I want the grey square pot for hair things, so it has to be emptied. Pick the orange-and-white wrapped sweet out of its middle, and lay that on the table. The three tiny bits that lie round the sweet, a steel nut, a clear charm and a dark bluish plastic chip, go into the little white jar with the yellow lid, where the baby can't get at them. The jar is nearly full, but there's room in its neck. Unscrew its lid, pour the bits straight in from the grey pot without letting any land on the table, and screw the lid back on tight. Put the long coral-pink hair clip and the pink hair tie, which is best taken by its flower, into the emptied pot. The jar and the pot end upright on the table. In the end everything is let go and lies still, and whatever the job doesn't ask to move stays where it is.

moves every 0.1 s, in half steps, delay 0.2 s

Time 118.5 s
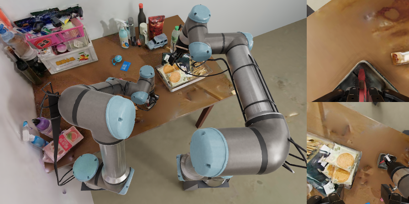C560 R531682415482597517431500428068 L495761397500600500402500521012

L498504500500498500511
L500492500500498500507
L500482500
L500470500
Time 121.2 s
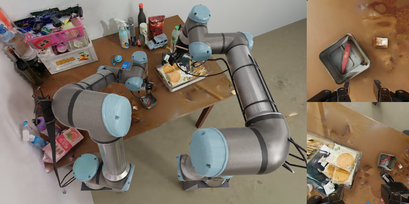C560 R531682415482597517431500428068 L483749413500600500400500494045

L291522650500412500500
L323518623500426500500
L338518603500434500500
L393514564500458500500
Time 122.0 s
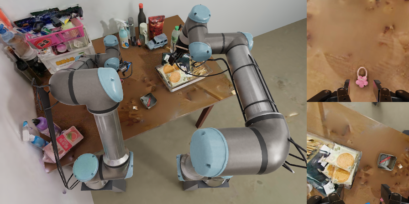C560 R531682415482597517431500428068 L446752443500600500419500441045

L494504501
L496504499
L498504498
hold
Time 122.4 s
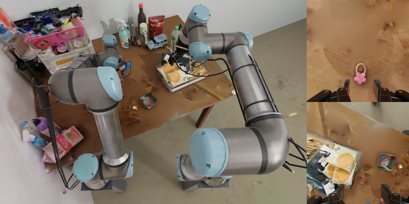C560 R531682415482597517431500428068 L445752444500600500421500439045

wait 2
L500510500500504500500
L502518502500508500500
L503522504500510500500
L502524502500510500500
L502526502500508500500
L502524500500506500500
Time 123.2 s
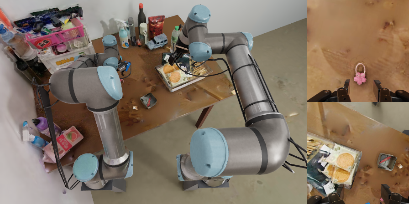C560 R531682415482597517431500428068 L444754444500600500420500440045

L502522500
L502520500
L502520500
L502518500
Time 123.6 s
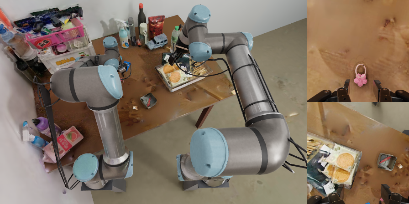C560 R531682415482597517431500428068 L444756444500600500418500443045

L502516500
L502514500
L502514500
L502512500
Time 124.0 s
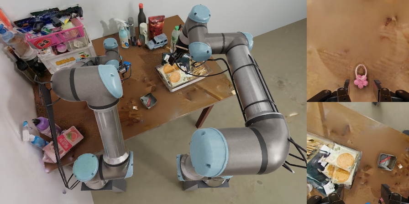C560 R531682415482597517431500428068 L444758444500600500418500443045

L502510498
L502510498
L502510498
L502510500
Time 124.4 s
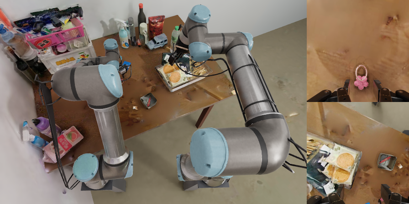C560 R531682415482597517431500428068 L444760444500600500418500443045

L502510500
L500508500
L500508500
L500508500
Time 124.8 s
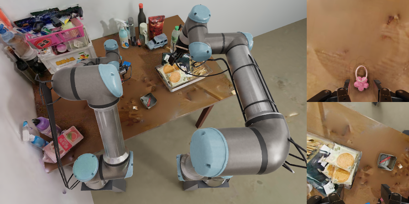C560 R531682415482597517431500428068 L445761444500600500418500443045

L500510500
L502510498
L502508498
L502506498
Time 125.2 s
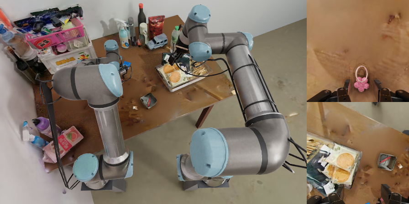C560 R531682415482597517431500428068 L445762444500600500418500443045

L502504500
hold
hold
hold
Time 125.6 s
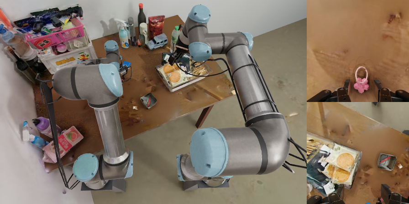C560 R531682415482597517431500428068 L445763444500600500418500443045

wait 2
L500500500500502500460
L500500500500502500460
L500500500500502500460
hold
L500500500500500500465
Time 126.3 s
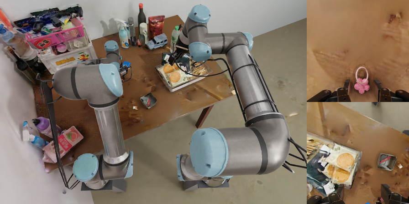C560 R531682415482597517431500428068 L445763444500600500418500443040

L500500500500500500474
L498490500500500500474
L498480500500500500474
L498470500
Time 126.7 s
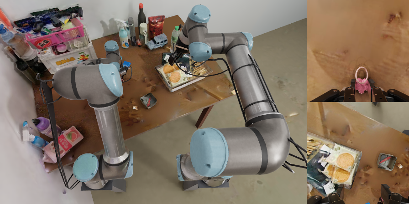C560 R531682415482597517431500428068 L445763444500600500417500444025

L498460500
L498454502
L498454502
L498464502
L498474502
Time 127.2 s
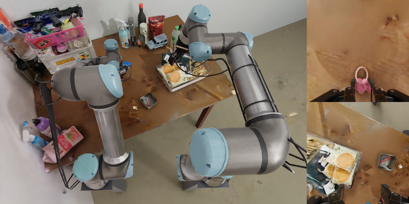C560 R531682415482597517431500428068 L445759444500600499417500444025

L498482502
L498488502
L498492502
L498496500
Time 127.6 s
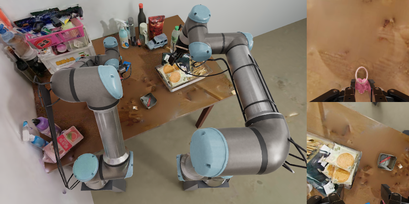C560 R531682415482597517431500428068 L445756444500600499417500444025

L498496500
hold
hold
L535492480
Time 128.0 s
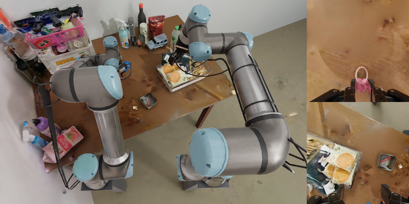C560 R531682415482597517431500428068 L445755444500600500417500444025

L620476426
L717458346
L700464355
L741456294500502500490
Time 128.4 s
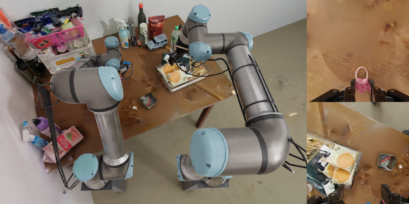C560 R531682415482597517431500428068 L450754441500600500417500444025

L677470336
L684470303
L650476320
L610484361
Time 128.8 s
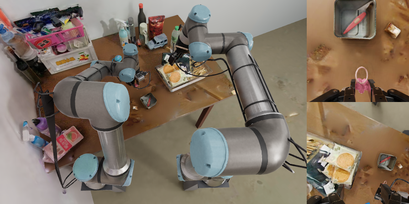C560 R531682415482597517431500428068 L476749421500600500417500444025

L570490406
L536496448
L518500473
L506502489
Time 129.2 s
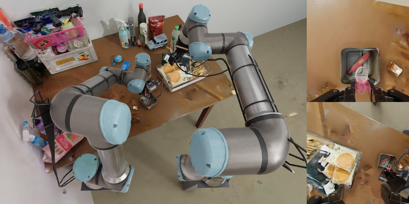C560 R531682415482597517431500428068 L491746403500600500417500445025

L500502500
L497502505
L495502509
L495502509
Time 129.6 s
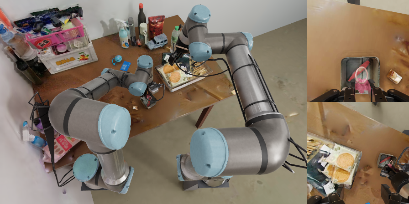C560 R531682415482597517431500428068 L493746400500600500417500445025

L495502509
L493502509
L493502509
L493502509
L493502509
L495502509
L495502509
L497502507
L499502504
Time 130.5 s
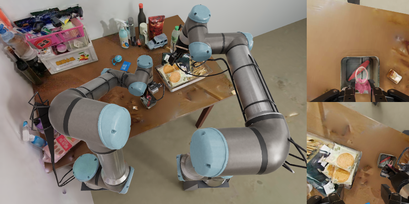C560 R531682415482597517431500428068 L493746400500600500417500444025

hold
hold
hold
hold
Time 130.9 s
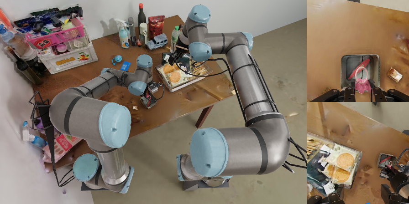C560 R531682415482597517431500428068 L492746401500600500417500444025

L502508498
L502518498
L502528498
L499534496
L499538496
L499540496
L499540496
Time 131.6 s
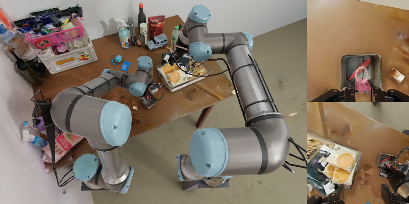C560 R531682415482597517431500428068 L493749401500600500417500444025

L499540496
L500540498
L500540498
L500538498
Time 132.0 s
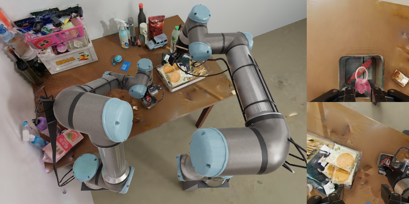C560 R531682415482597517431500428068 L493753401500600500417500444025

L500534498
L499528496
L499522496
L499516496
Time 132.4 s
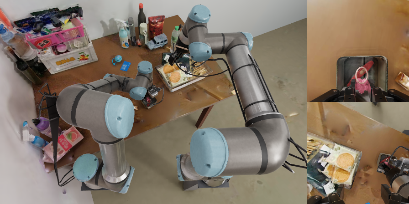C560 R531682415482597517431500428068 L493758401500600500417500444025

L499510496
L500506498500500500514
L500504498500500500510
L500502498500500500510
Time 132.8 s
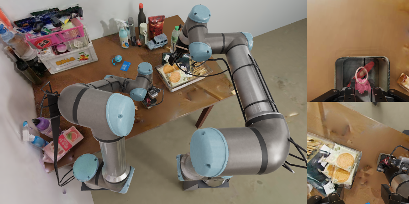C560 R531682415482597517431500428068 L493760401500600500417500444025

L500502498500500500510
L500490498500500500509
L500480498
L500470498
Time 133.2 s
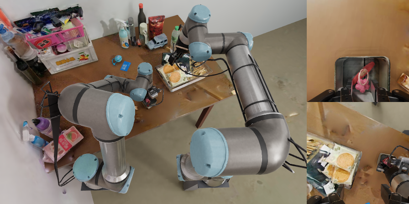C560 R531682415482597517431500428068 L493760401500600500417500444036

L500460498
L500456500
L500454500
L500452500
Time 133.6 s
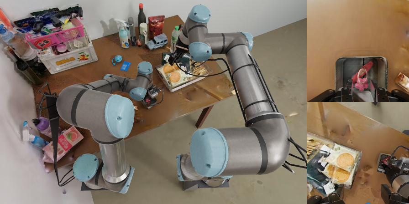C560 R531682415482597517431500428068 L492757401500600500417500444035

L500452500
L500452500
L500452500
L500452500
